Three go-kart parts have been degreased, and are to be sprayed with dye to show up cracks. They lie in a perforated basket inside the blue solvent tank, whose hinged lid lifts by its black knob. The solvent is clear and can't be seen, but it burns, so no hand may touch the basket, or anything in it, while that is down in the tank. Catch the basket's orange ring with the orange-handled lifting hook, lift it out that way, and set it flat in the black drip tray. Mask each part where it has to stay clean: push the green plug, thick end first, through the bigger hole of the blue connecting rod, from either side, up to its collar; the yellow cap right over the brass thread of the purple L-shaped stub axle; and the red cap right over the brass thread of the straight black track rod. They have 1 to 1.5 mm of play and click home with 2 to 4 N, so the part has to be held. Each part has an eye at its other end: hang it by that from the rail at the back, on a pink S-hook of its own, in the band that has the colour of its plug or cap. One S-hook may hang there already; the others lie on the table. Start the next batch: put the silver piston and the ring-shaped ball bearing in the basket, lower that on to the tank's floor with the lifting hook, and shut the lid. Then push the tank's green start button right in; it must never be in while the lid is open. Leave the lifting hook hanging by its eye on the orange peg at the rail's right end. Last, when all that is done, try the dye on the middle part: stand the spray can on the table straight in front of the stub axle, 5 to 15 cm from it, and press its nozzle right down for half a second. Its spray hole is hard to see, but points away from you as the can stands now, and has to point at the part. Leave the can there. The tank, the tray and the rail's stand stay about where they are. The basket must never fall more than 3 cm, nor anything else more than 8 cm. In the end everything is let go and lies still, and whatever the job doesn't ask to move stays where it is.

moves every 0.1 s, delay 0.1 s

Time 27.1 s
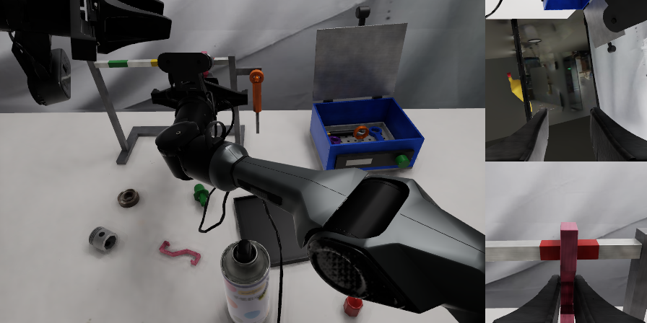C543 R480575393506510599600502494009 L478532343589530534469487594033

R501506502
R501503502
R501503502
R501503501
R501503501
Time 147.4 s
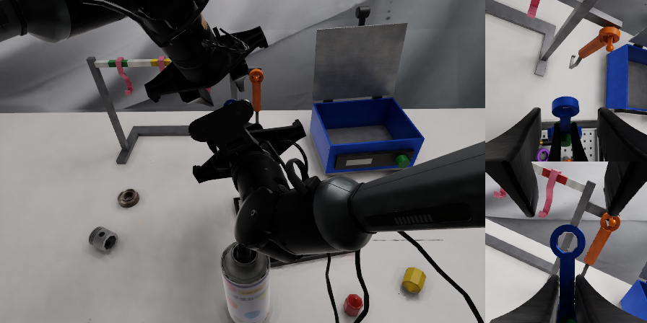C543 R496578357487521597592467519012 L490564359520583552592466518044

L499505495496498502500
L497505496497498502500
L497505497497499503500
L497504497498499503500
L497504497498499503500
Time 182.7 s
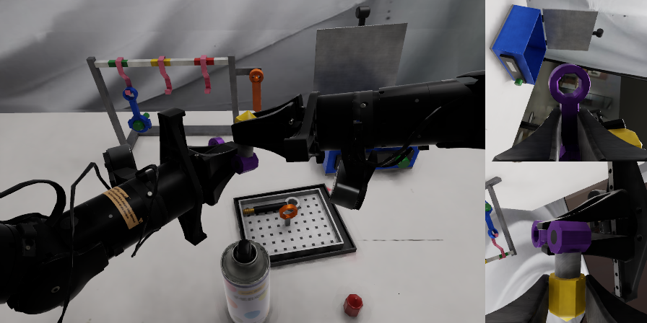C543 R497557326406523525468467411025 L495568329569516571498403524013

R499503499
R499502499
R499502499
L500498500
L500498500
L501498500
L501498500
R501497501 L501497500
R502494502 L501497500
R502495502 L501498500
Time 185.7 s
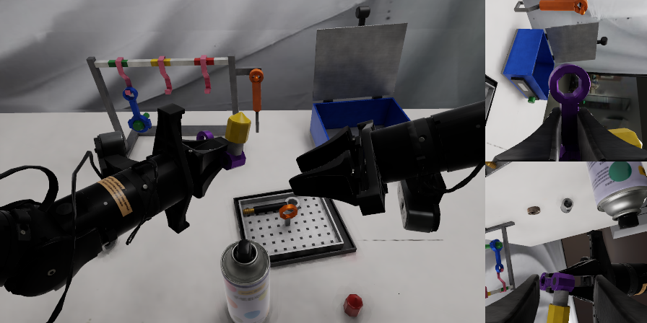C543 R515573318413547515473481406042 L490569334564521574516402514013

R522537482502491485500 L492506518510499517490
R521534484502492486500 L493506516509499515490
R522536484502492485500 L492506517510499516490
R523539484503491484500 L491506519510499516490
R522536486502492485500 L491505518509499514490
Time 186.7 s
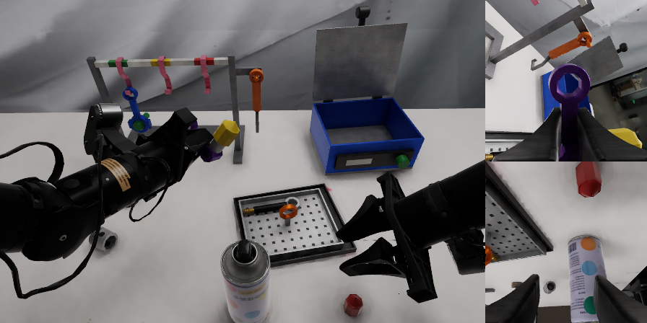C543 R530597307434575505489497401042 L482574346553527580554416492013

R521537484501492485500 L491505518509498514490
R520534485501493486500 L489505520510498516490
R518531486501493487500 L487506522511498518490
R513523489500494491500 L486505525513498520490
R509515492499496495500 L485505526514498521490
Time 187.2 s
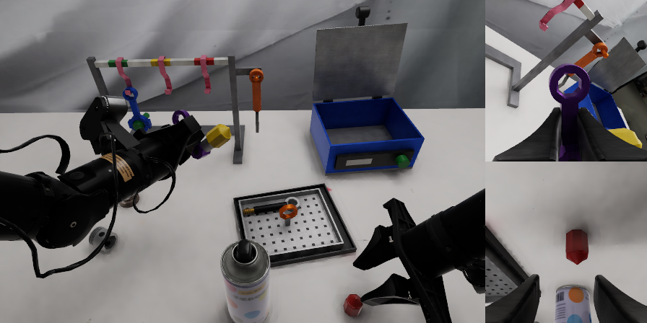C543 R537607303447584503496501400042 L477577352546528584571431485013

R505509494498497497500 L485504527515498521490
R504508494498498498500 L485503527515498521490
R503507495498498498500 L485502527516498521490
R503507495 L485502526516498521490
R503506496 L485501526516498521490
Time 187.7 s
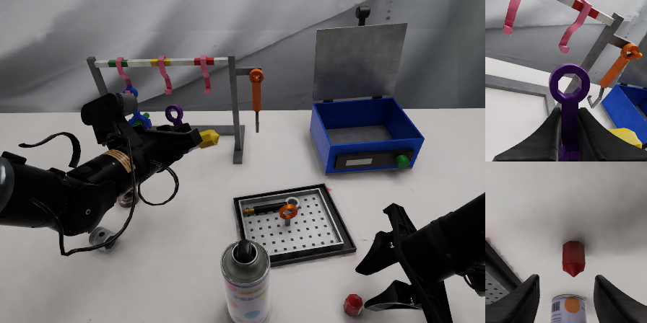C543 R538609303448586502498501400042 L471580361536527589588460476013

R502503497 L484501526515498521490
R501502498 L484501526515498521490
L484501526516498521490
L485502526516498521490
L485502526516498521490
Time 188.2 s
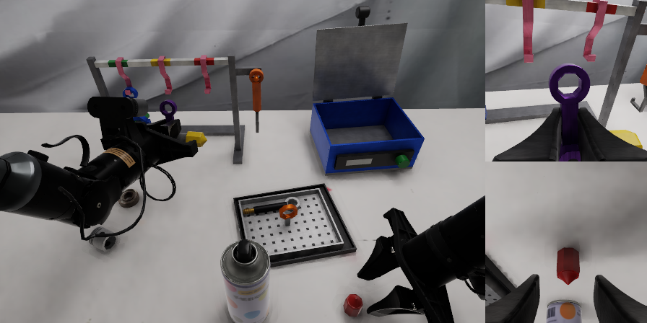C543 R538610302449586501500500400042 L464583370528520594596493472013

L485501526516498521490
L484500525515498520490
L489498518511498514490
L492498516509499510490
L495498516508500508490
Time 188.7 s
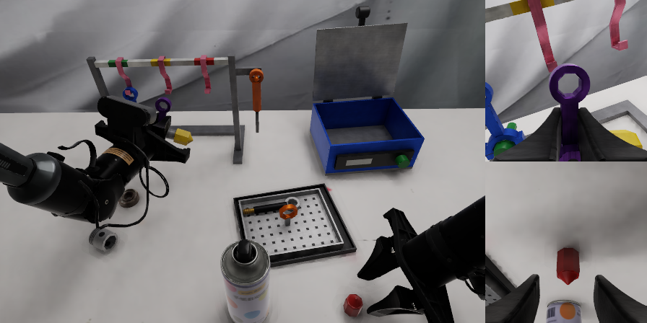C543 R538610302449586501500500400042 L458586379522512597594525475013

L495498516508500508490
L496497513507500506490
L499496511505500503490
L501496511504500501490
L502495511503501500490
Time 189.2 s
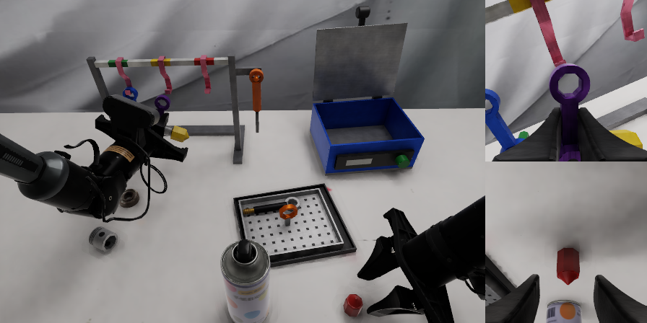C543 R538611302449586501500500400042 L457586383521509597592532477013

L501497511
L501498511
L501500509
L501501506
L501501504
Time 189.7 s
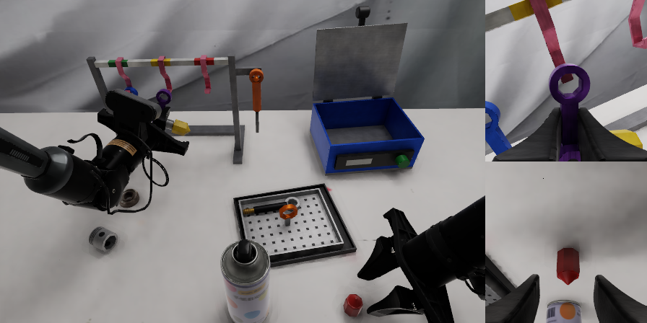C543 R538611302449586501500500400042 L457585386522507597592533478013

L501500503
L501500503
L501500502
hold
hold
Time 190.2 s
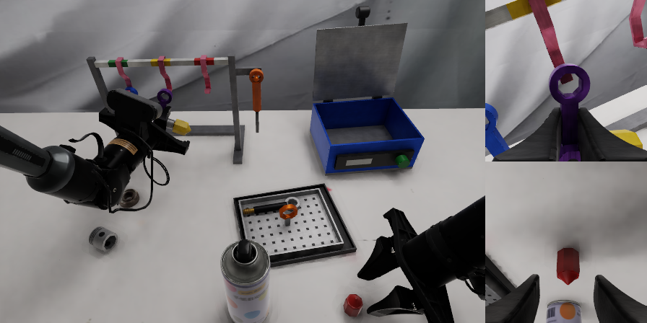C543 R538611302449586501500500400042 L457585387522506597592533477013

hold
hold
R495507500500503501500 L500500502
R492512499500504501500 L500499503
R492512499500504501500 L500499502
R491510501500504501500 L500500502
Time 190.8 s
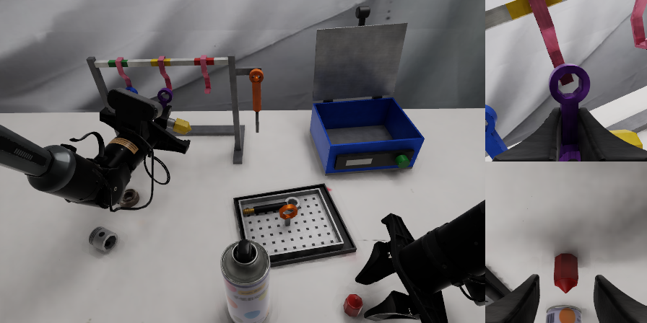C543 R537614301450586501498500400042 L457585388522506597592533477013

R491509502500503501500 L501500502
R492508502 L501500502
R494506501
R494505501
R494506501
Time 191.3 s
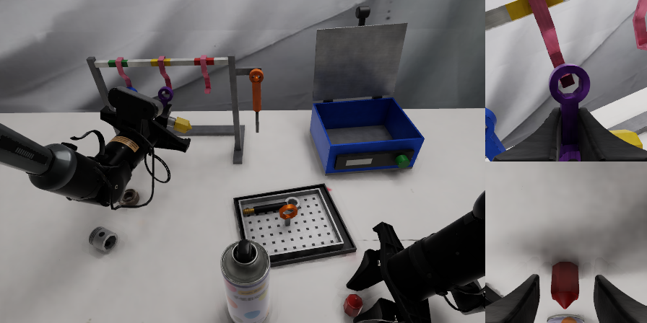C543 R535617301450586502496500400042 L457585389522506597592533477013

R493507502
R494507502
R495504501
R497501501
R498499501
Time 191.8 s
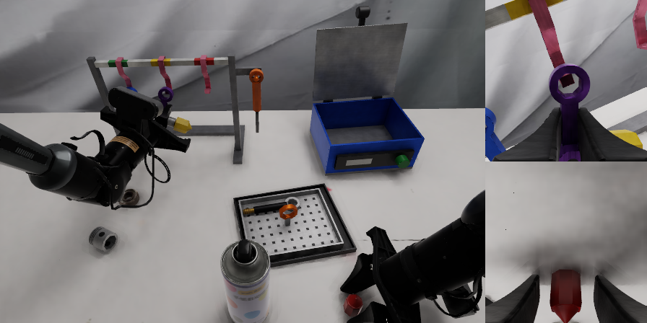C543 R533620301450586502496500400042 L457585389522506597592533477013

R498499501
R498499501500502501469
R498499501500502501470
R498499500500501501483
R499499500500500501491
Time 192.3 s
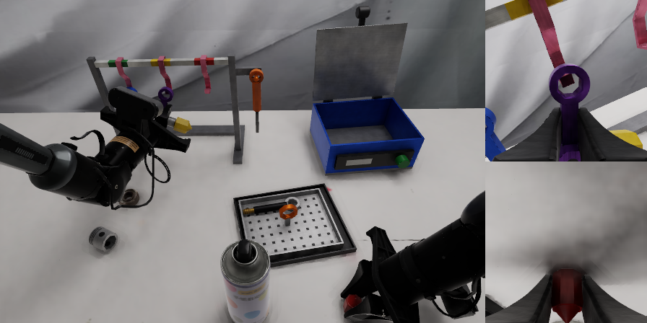C543 R533620301449586503495500400021 L457585389522506597592533477013

R499499500500500500491
R500500500500500500491
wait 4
R500491500 L500500504
R500484500 L500500506
R500483500 L501501506
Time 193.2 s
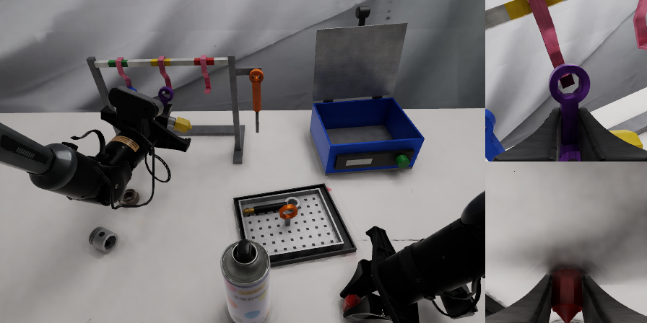C543 R533619301449586503494500400021 L457585389522506597592533477013

R499483501 L500501506
R499484502 L499501505
R499484502 L499501505
R499485502 L499501504
R499487502 L499500504
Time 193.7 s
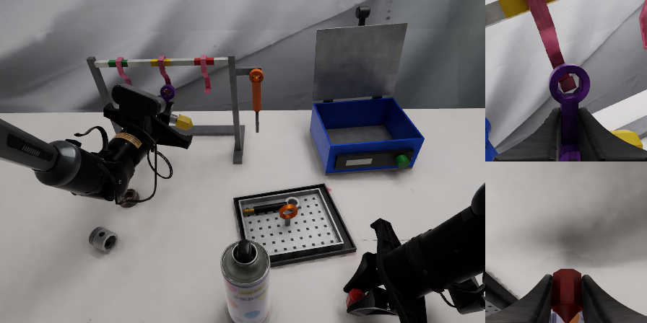C543 R533613301449586503493499400021 L458586392522506597592533477013

R499491502 L500500505
R499493503 L500500507
R499495503 L499500507
R499495503 L499501504
R499495502 L499501502
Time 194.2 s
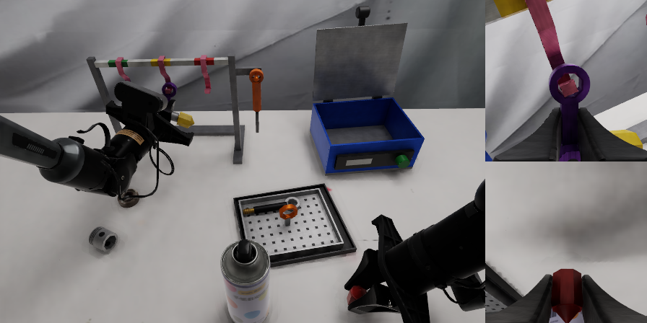C543 R533612301449586502493499400021 L458586394522506597592533477013

R499495502
R499496502
R499498501
hold
hold
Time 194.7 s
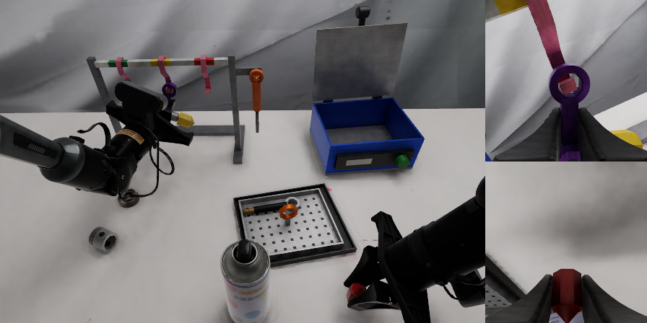C543 R533611301449586503495500400021 L458586394522506597592533477013

hold
L499500502
L499500504
L500500503
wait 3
L502502498
L503503496
L502505495
L501507494
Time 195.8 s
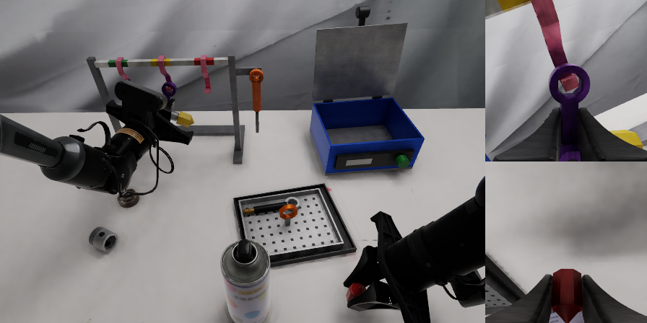C543 R533611301449586503495500400021 L458586395522507597592533477013

L501506494
L501503495
L501502496
L501503497
L502502497
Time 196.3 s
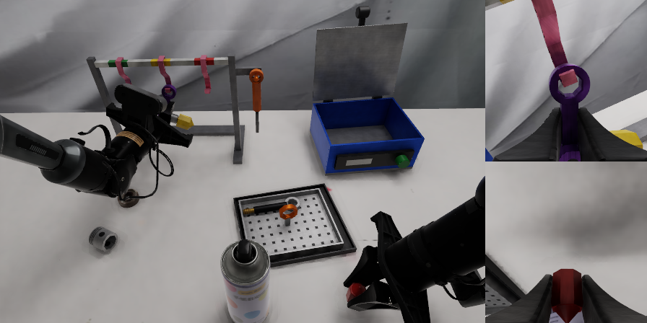C543 R533611301449586503495500400021 L457587394522507597592533477013

L501502497
L501502497
L501502498
hold
hold
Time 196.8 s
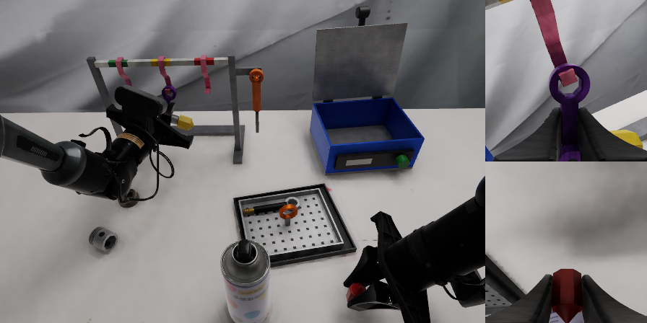C543 R533611301449586503495500400021 L458587393522506597592533477013

hold
hold
L500501500500500501520
L500501500500500501520
L500501500500500500514
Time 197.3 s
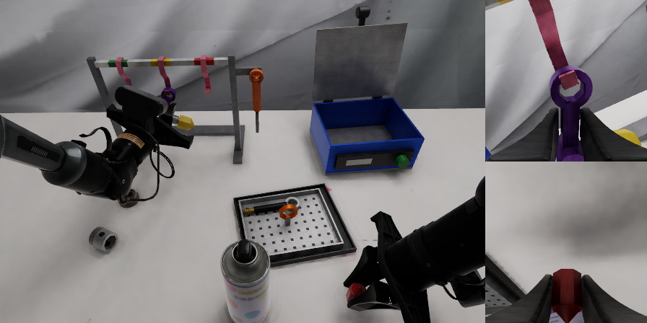C543 R533611301449586503495500400021 L458587393522506597592533477030

hold
hold
hold
hold
hold
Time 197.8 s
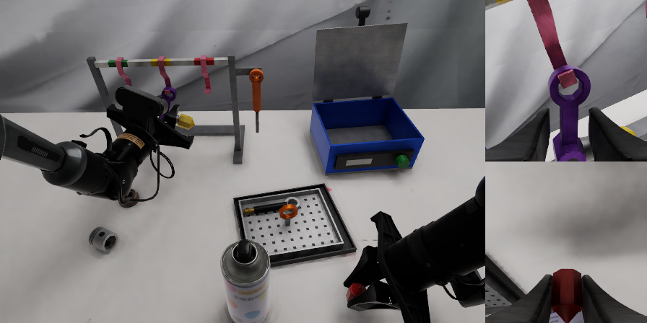C543 R533611301449586503495500400021 L458587393522506597592533477031

L497500489
L494500478
L503498468497502502500
L512492464496504504500
L526489468493507507500
L534491472490509510500
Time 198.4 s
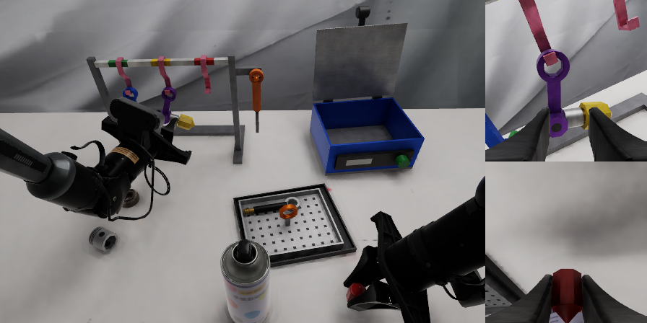C543 R533611301449586503495500400021 L460588382525512596590534472031

L530497479490508510500
L530501479488508510500
L531503477486509511500
L524503481488507509500
L526502480487508511495
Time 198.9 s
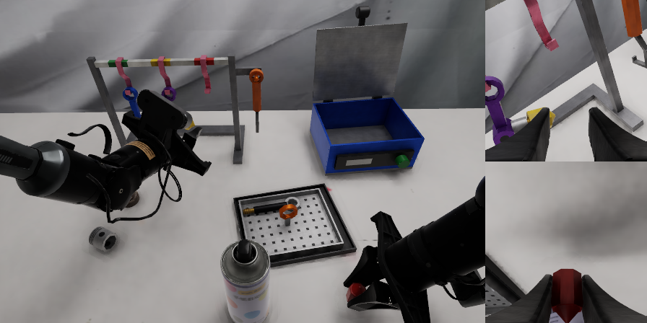C543 R533611301449586503495500400021 L473588373533529590581540457031

L530501480487509512495
L523498485490507509500
L524499484489508509500
L525501482487509511500
L529503479485511513500
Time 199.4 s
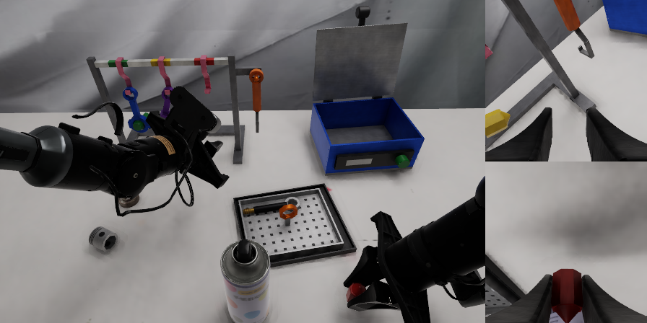C543 R533611301449586503495500400021 L483591366538548579570541442027

L530504477484513514500
L527506477484513515495
L525508478484513515495
L522512479483514514500
L520516479481513514500
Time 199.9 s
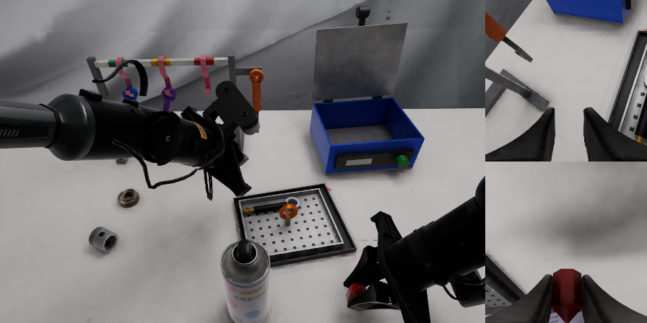C543 R533611301449586503495500400021 L497594357538572558550537421023

L517519479481513515500
L515518480482513515500
L509512485487509511500
L505512487489508510500
L504511489490508509500
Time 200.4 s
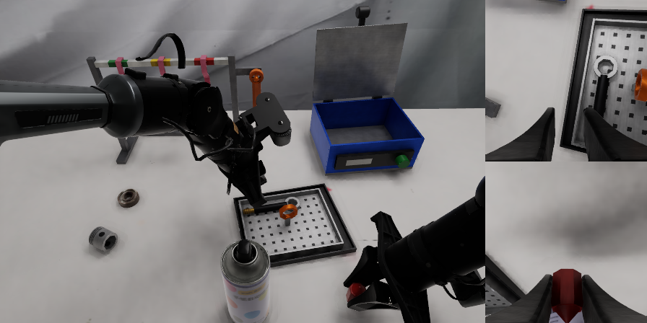C543 R533611301449586503495500400021 L503600351533587537534525409023

L503511490490508509500
L502508491492507508500
L501507492493506507500
L500506493494505506500
L499506494494505506500
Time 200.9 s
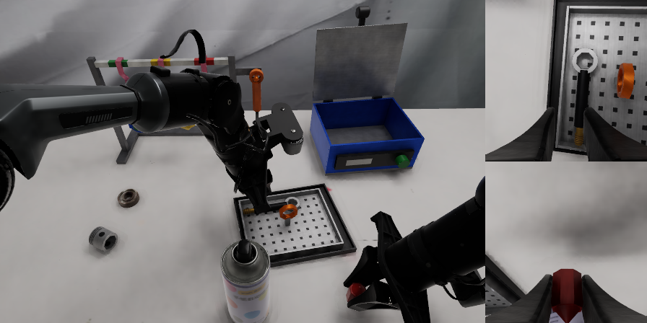C543 R533611301449586503495500400021 L505605348527593523524517404023

L499507494493506506500
L499507494493506507500
L498505495495505505500
L498502496496503504500
L497499497498502502500
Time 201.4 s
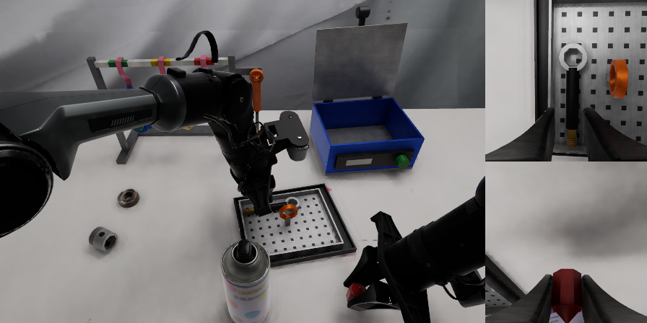C543 R533611301449586503495500400021 L506608347523596516518512402023

L498498498
L498498498
L498498498
L498497498
L499498499
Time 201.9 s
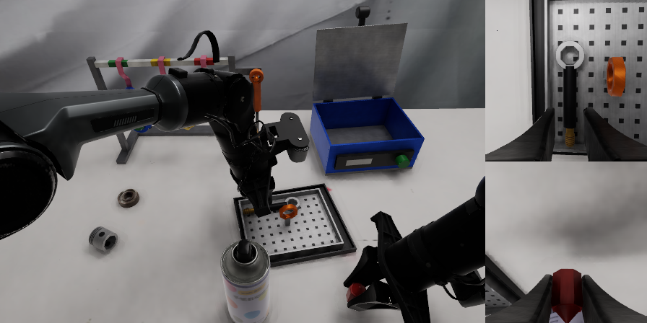C543 R533611301449586503495500400021 L506608346522596514517510402023

L499498500
L500498501
L500498501
hold
hold
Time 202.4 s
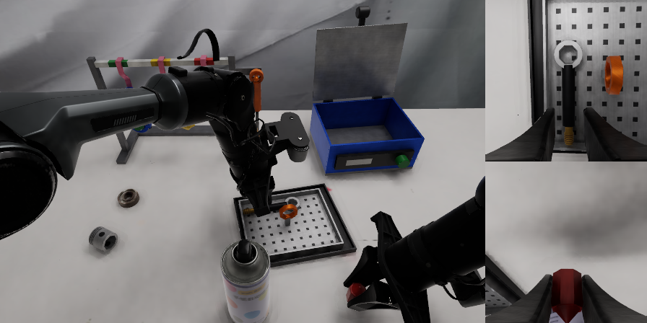C543 R533611301449586503495500400021 L506608346522597514517510402023

hold
L501505501499500501500
L503510502499500502500
L503516502498500503500
L503519501497499503500
L502516499497499503500
L502514499498499502500
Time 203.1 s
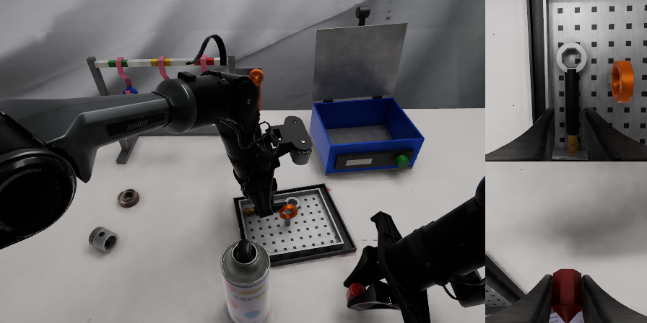C543 R533611301449586503495500400021 L507612347520597512516509402023

L502512499
L502512500498499502500
L502512500
L502512500
L502512499498499502500
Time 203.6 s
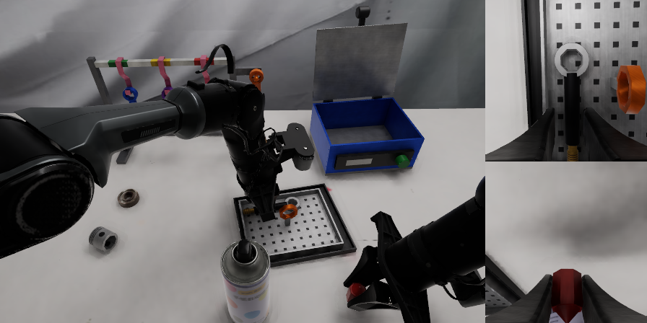C543 R533611301449586503495500400021 L507615347519598511516508402023

L502510499
L501507499
L500505499
L500504499
L500505499499500501483
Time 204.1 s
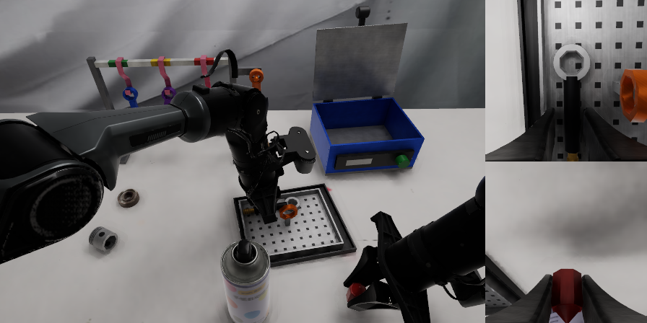C543 R533611301449586503495500400021 L508616348518598510516507402023

L500505498499500501483
L500504498499500501494
L500504498499499501494
L500504498499500500494
L500503499
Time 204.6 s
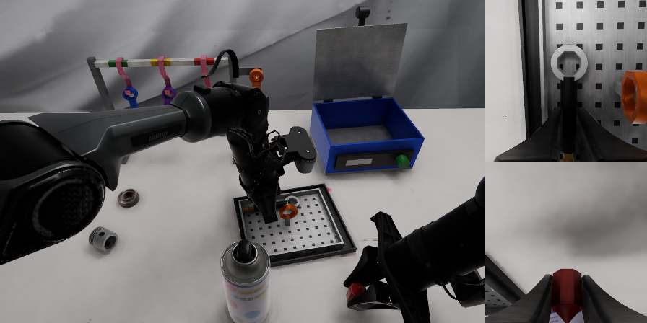C543 R533611301449586503495500400021 L508616348518598510517507402012

L499503499
L499503499
L499503499
L499503499
L499503499
L499503499
L499502499
L500502499
L500502499
